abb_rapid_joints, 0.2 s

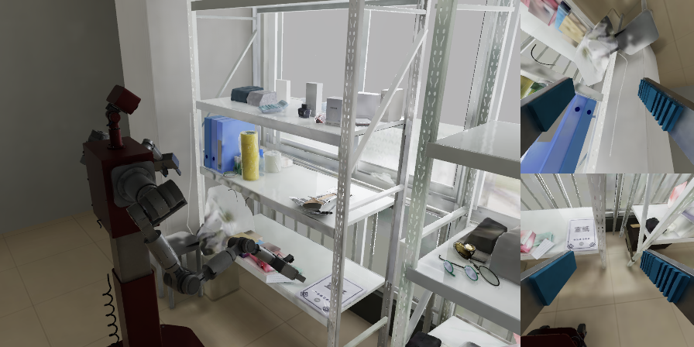R joints 113 -87 73 76 -7 -53 -159, 516 -390 -106, 74 -3 -67, -2 -100 2, 74. L joints 29 30 -24 -120 -37 96 77, 400 539 76, 53 37 -76, -72 67 -17, 74. Torso joints 206. Base. Head 0 39. Camera -388 -1412 825, 54 77 -34, 81 -58 0
T_ROB_R: MoveAbsJ [113.5,-87.1,73.2,75.8,-7.4,-52.6,-158.7], vmax, fine, tool0;
T_ROB_R: g_MoveTo 74.0;
T_ROB_L: MoveAbsJ [28.6,30.4,-24.2,-120.3,-36.8,95.9,76.9], vmax, fine, tool0;
T_ROB_L: g_MoveTo 74.0;
Set_torso [206.5];
Set_base [0.0,0.0,0.0];
Set_head [0.0,39.3];

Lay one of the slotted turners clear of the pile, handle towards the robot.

Set_base [9.1,-3.0,-1.0];
